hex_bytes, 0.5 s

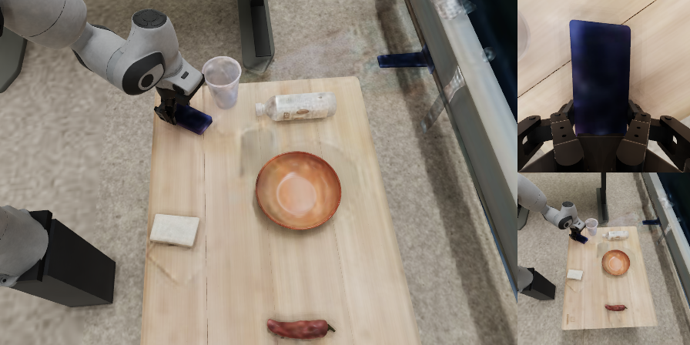R -231 911 643, 0 100 -1, -49 -1 -87, 55. Camera 931, -1 89 45, 100 1 0

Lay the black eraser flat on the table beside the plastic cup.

8008008007FF807803000
